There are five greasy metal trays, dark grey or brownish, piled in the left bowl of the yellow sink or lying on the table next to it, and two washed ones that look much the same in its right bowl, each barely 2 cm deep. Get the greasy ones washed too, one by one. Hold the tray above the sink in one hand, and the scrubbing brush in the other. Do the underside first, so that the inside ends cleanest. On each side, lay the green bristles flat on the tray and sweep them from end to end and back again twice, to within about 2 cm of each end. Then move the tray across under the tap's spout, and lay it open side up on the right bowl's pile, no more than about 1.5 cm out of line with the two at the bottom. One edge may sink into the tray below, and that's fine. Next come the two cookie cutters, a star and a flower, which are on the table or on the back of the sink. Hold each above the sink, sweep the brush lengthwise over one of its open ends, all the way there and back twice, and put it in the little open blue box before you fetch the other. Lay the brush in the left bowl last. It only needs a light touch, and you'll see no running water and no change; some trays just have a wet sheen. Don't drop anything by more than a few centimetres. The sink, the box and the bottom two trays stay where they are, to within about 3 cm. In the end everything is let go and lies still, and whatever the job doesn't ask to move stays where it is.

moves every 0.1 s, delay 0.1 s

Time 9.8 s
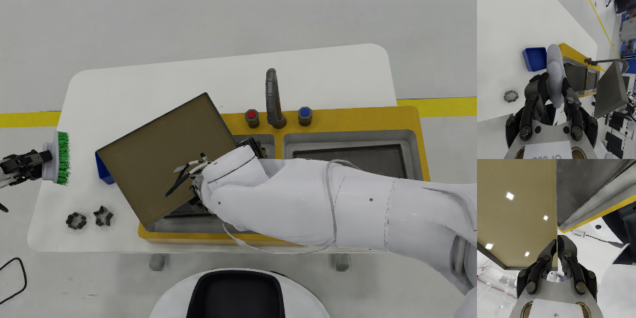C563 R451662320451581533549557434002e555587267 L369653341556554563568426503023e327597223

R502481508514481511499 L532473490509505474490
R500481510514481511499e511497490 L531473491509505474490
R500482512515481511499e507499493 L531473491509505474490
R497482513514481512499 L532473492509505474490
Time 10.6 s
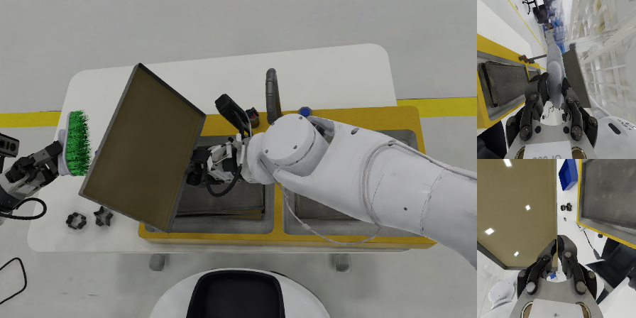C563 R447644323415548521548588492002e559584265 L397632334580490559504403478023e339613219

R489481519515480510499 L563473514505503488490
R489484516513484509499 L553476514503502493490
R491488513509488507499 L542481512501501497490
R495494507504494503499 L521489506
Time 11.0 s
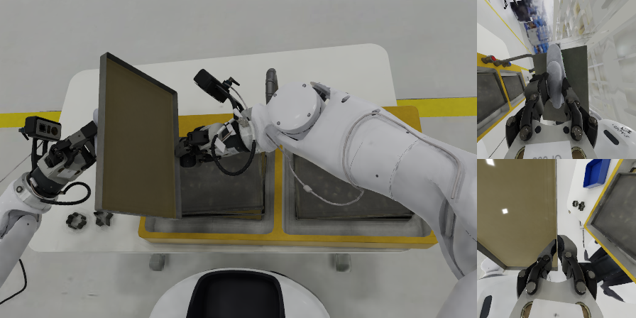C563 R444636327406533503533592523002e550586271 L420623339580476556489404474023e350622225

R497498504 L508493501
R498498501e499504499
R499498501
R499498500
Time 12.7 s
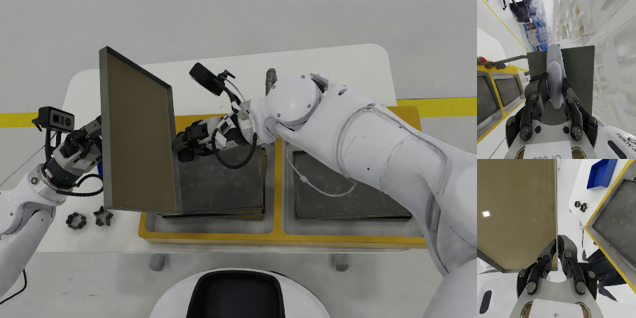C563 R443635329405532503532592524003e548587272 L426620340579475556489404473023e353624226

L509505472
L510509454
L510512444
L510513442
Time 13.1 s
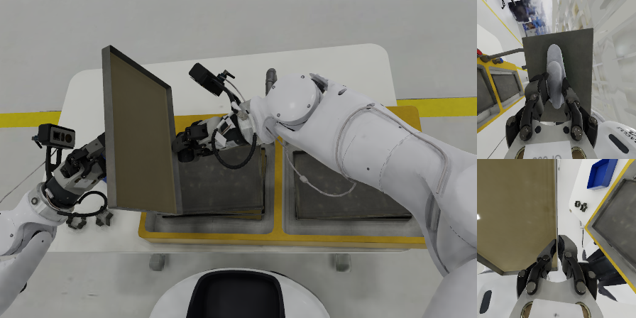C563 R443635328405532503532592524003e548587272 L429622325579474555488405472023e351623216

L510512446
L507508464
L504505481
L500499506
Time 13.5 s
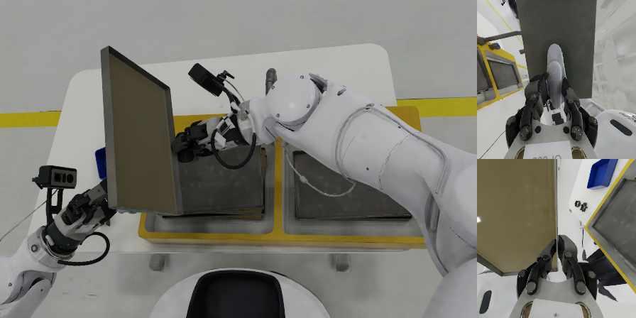C563 R443636328405532503532592524003e548587272 L431625311579475555488404474022e350620206

L498496523
L495492542
L495490552
L494488553
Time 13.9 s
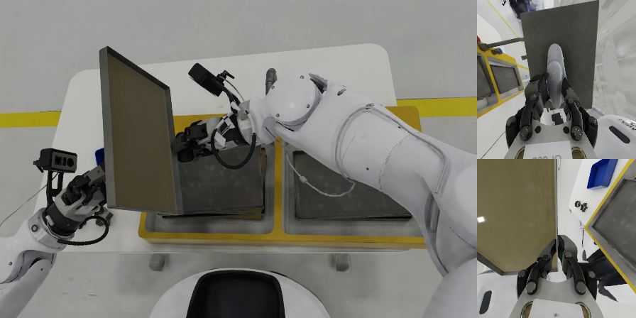C563 R443636328405532503532592524003e548587272 L429624323579476556488404475022e351622212

L495488549
L498493531
L501496515
L505503490
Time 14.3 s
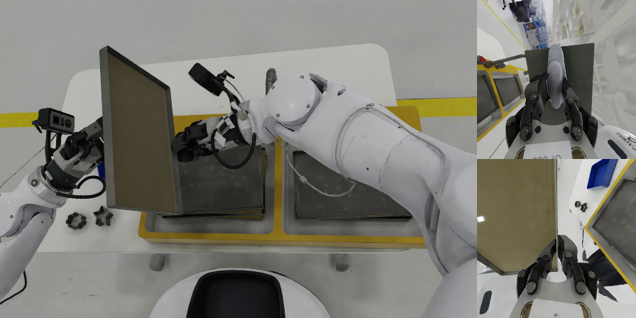C563 R443635328405532503532592524003e548587272 L427620339579475556489404473022e353624225

L507505473
L510509453
L512511443
L512513442
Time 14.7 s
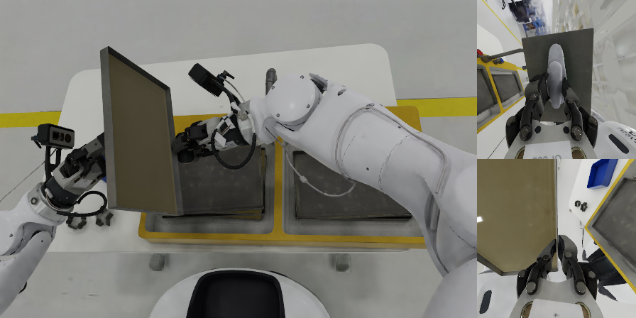C563 R443636328405532503532592524003e548587272 L429622325579475556489405473022e351623216

L510512445
L507508464
L504505481
L500499506
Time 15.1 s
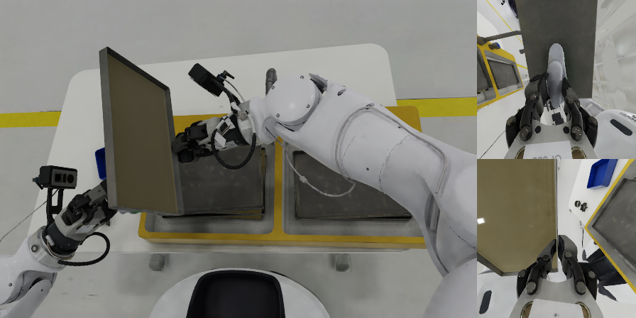C563 R443636328405532503532592524003e548587272 L431625311579475555488404474022e350620206

L498496523
L495492542
L494489552
L494488553
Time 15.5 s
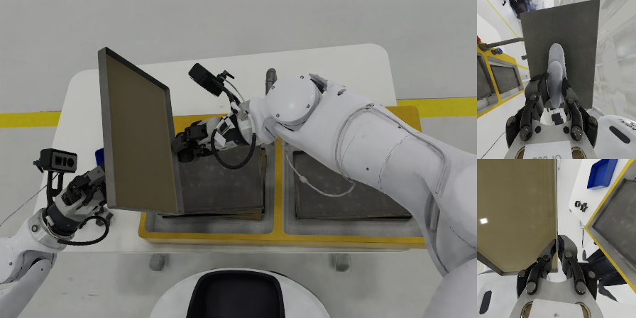C563 R443636328405532503532592524003e548587272 L429624323579476556488404475022e351622212

L496488550
L499493531
L501496514
L503500502
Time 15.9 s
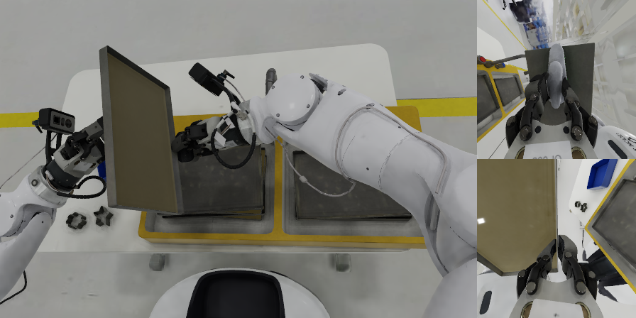C563 R443635329405532503532592524003e548587272 L427620339579475556489404473022e353624226

L504501499
L504501498
L504501498
L504501498
L504501498
L503501498
L503501498
R500501500 L489503497
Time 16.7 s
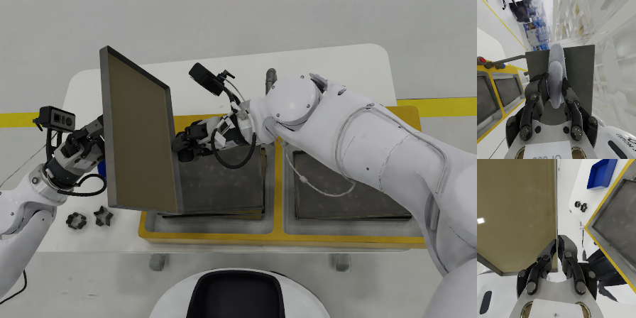C563 R443636329405532503532592524003e548587273 L427620340579475556489404473022e353624227

R500501501 L475506496
R500501522506507495498 L461491512505504509490
R502502543511515491499 L457475527509508518490
R503497551515517490499 L456460537514506522490
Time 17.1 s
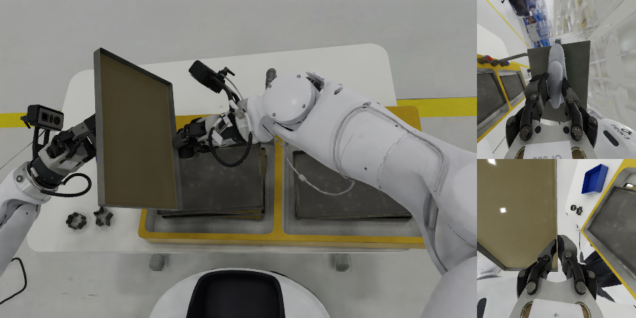C563 R443637337409538515541587527002e548586273 L416617343586481547496405469022e348619232

R503497550516517490499 L461462537516505523490
R502496546515516491499 L468468529518503522490
R501496541515514492499 L472469524519501521490
R501496536515513494499e495505501 L478476515519499521490
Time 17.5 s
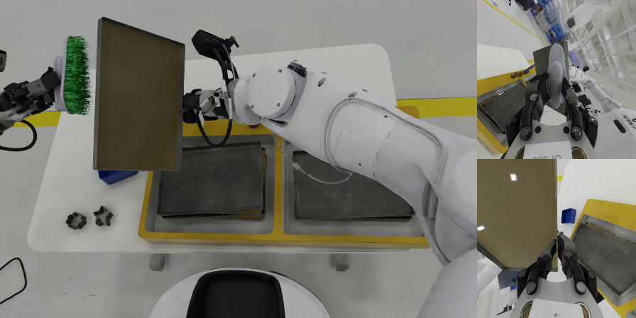C563 R444637354420544541558575532002e547583275 L406605353592495540518416448022e342610246

R501496533515513495499e494509500 L481479511520497521490
R502496528514513497499 L487483504520495520490
R502496524514512498499 L491484499520494518490
R503497520513511499499 L498490492520494518490
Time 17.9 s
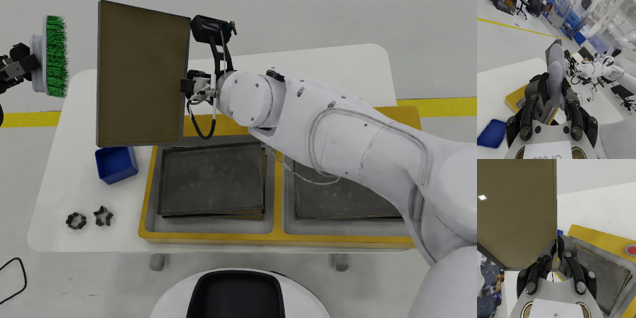C563 R446636367434539564570563534002e545586275 L400596357589509546542443429022e338605248

R504499517513510500499 L501495489520493518490
R505499514512510500499 L506499486520493517490
R506500512512511501499 L509502485519492517490
R507499508512511503499 L514506484519491516490
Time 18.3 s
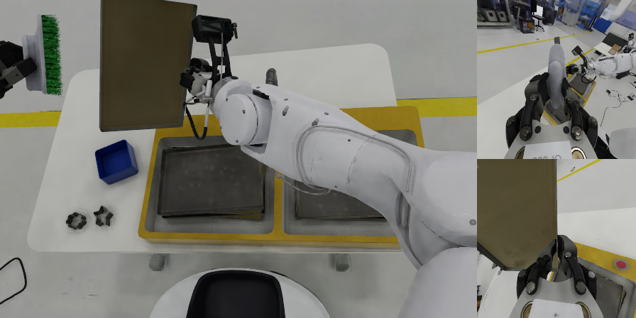C563 R448634375446524581576555534002e542590275 L401594353578515561562484423022e335606237

R507501505511510503499 L517508482520491515490
R509500503510510504499 L521512482520492514490
R510499501510511505499 L523514483520492514490
R511500498510511505499 L525517484520491513490
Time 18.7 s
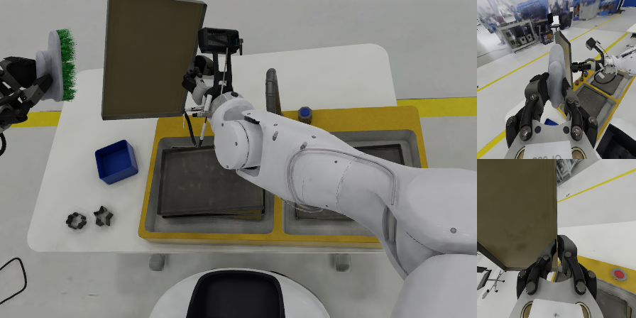C563 R451633376457509590578554532002e540595273 L407596347567510573571518432022e337611228

R511501496510511506499 L528520484520492513490
R512501494509512507499 L530523486520493512490
R512502492509512508499 L530524489521493511490
R512501489509512508499 L530526492521493511490
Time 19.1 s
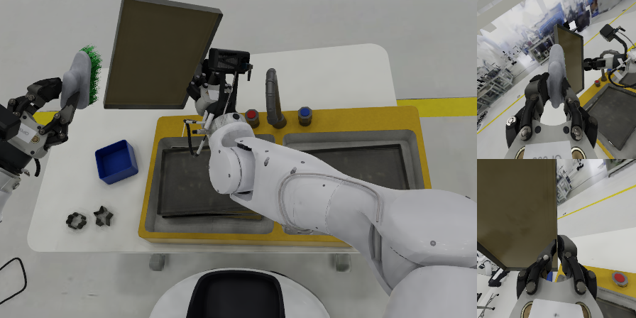C563 R456632374474490596578557527002e536604270 L419603341555492583572555458022e344618220

R513502488508513508499 L529529495521493511490
R513501486507514509499e486525485 L529529500522494509490
R513501484507514510499e484525484 L529528504523495509490
R514502481506515511499 L530528510524495508490
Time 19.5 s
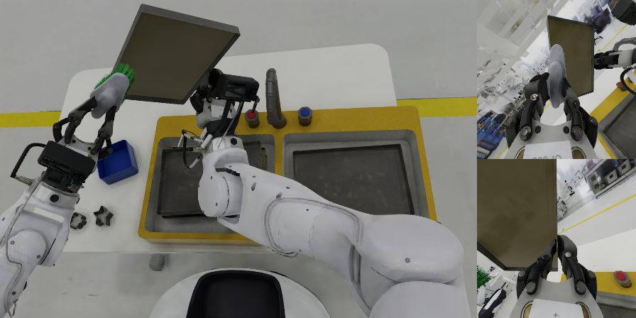C563 R462630368494476597574564520002e531612265 L430612339549470582566575488022e356625222

R513502480506515510499 L530527513524496507490
R509501484505512508499 L527524517519497505490
R507501488503510506499 L523519520514498503490
R505500494502506503499e491510490 L513510514507500501490
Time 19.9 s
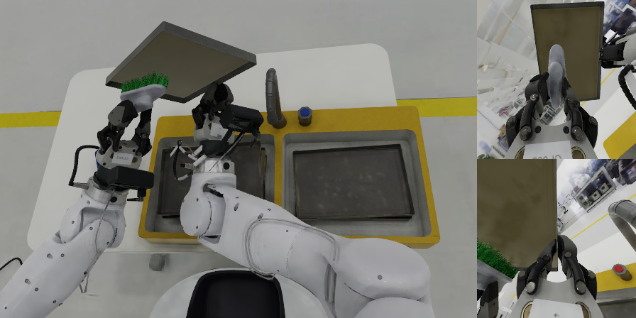C563 R466630361515470594569571512002e524618261 L440621344548450572561578515022e369630232

R502501498e496507493 L506504507
R504502500
R503501500
R502500501
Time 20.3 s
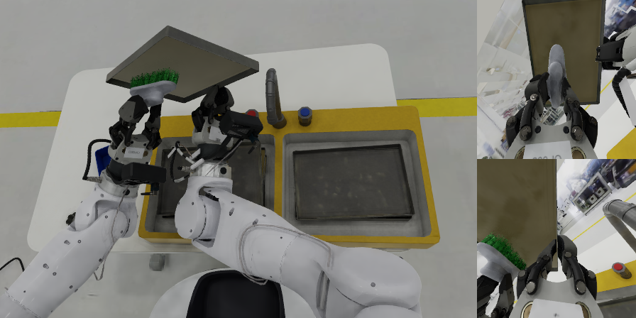C563 R467630361516469594569572511002e523620259 L442622346548449571561578515022e374631236

R502500501
R502499501
R502499500
R502499500
R502499500
R503500501
R503500501
R502500501
R502499500
R502499500
hold
R502500501
R502500501
R502500501
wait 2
L500500506
L499499513
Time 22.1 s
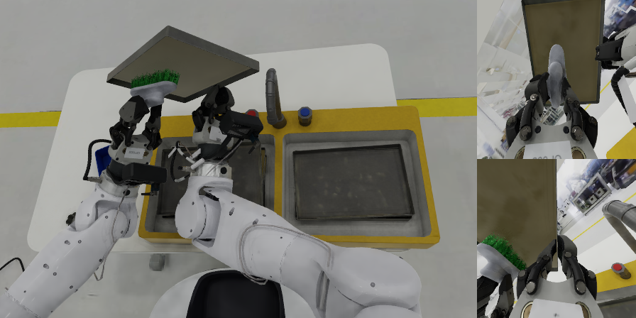C563 R467630361517469594569572511002e522620259 L442622346548449571561578515022e374631237

L498498515
L496499514
L494501510
L494501507
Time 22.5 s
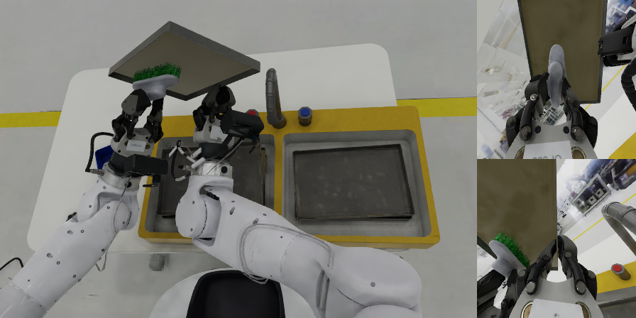C563 R467630361517469594569572511003e523620260 L442623350549449571561578515022e375630240

L504492502e507502497
L514483498e509504493
L526472492
L533467490
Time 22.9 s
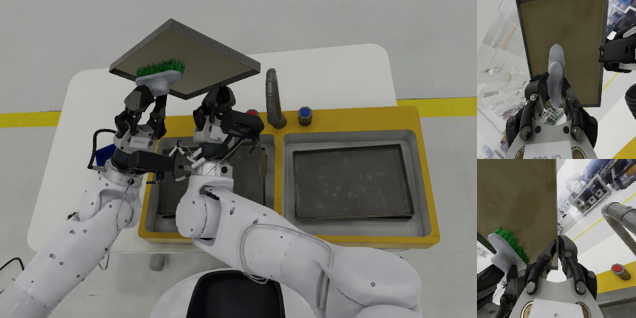C563 R467630361517469594569572511003e523620260 L447619350549450572560579515022e378631239

L536466488
L533468488
L520479492
L510489496
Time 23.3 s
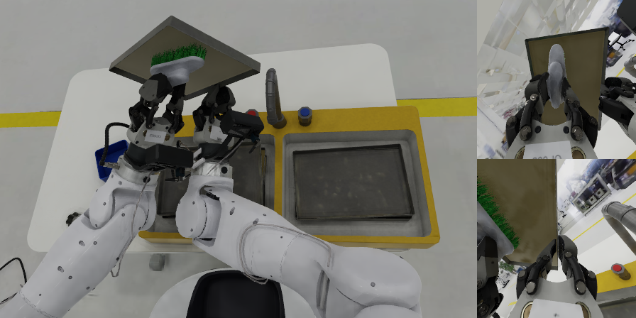C563 R467630361517469594569572511003e523620260 L458608346548449571560578515022e381632237

L493505502
L483513505
L469525511
L461531514
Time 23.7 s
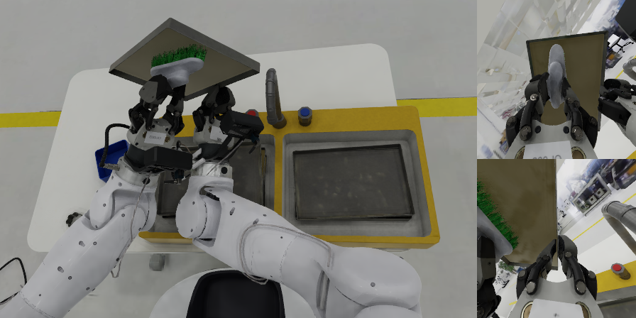C563 R467630361517469594569572511003e523620260 L456611346549448570561578514022e380632237

L460531515
L463528514
L476517509
L486508506
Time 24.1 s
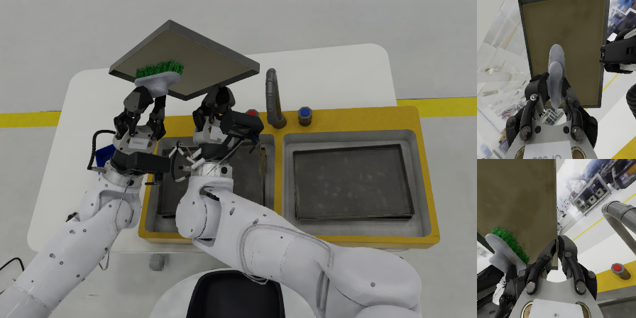C563 R467630361517469594569572511003e523620260 L443622350549449571561578514022e377631239

L503493500
L513484497
L527472492
L536467489
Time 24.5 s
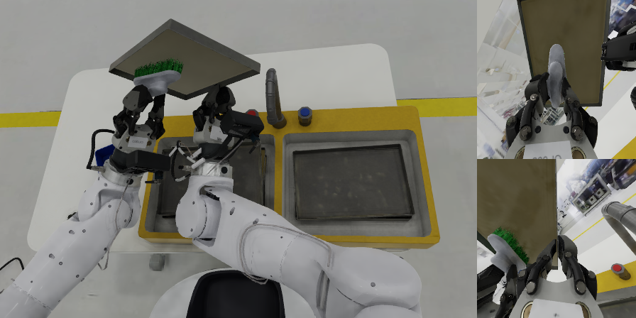C563 R467630361517469594569572511003e523620260 L445620350548450572560579515022e378631239

L537466488
L534468488
L521479492
L510488496
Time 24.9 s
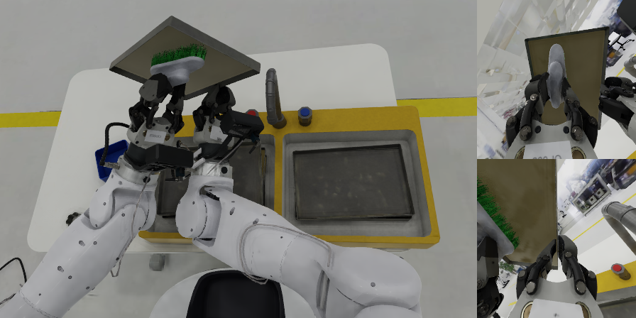C563 R467630361517469594569572511003e523620260 L459607345548449571561578515022e381632237

L493505502
L483514505
L469525511
L461531514
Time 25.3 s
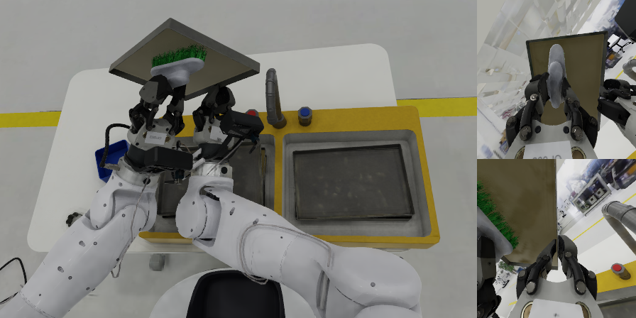C563 R467630361517469594569572511003e523620260 L456611346549448570561578514022e380632237

L460531515
L462529514
L475517510
L487507506
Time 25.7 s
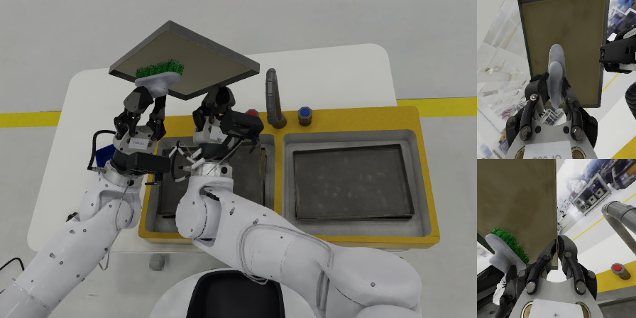C563 R467630361517469594569572511003e523620260 L441623351549449571561578514022e377630240

L496499502
L496498502
L496498502
L497498502
L497498502
L497498502
L497499502
L497499502
L497498502
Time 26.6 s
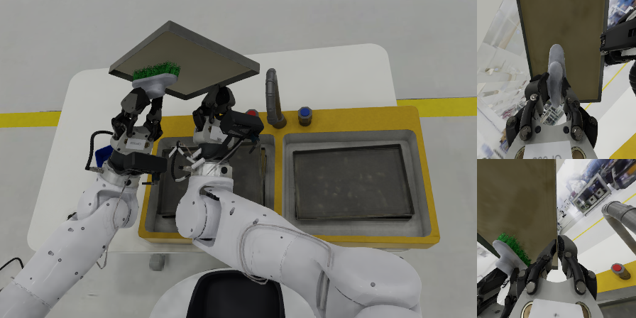C563 R467630361517469594569572511003e523620260 L441624351549449571561578515022e377630240

L497498502
L498498502
L498498501
L498498501
L498498501
L498499501
L498499501
L498499501
L498499501
L498499501
L498499501
L498499501
L498499501
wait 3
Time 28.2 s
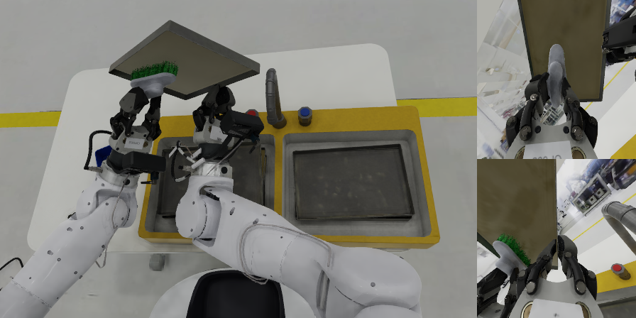C563 R467630361517469594569572511003e523620260 L440623351548449571561578515022e376630240

hold
L498500490501499500490
L496501480
L496506470
L495508466500501501490
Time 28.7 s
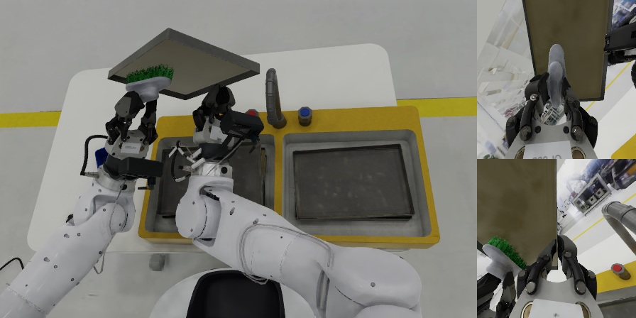C563 R467630361517469594569572511002e523621259 L439622347547448571561578517022e375631236

R496509492494500503499e501510487 L495507467
R492519484488500505499e501514480 L495507469498501501490
R489532472480501509499 L477501470494501497490e483497462
R486539467475501510499 L458496470491502493490e472491456
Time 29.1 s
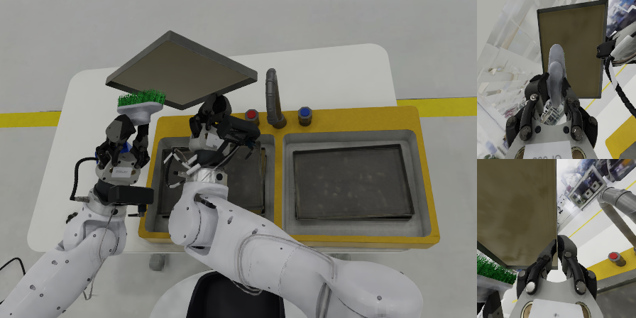C563 R465635357518481597565576502002e522624255 L435623336548449571561578515022e368630226

R484538464473500511499 L451494472490502492490
R486537464473501511499 L458496474490503493490
R489534465474501511499e496514470 L466496478491503493490
R489534466474500511499e494513470 L470497481491503492490
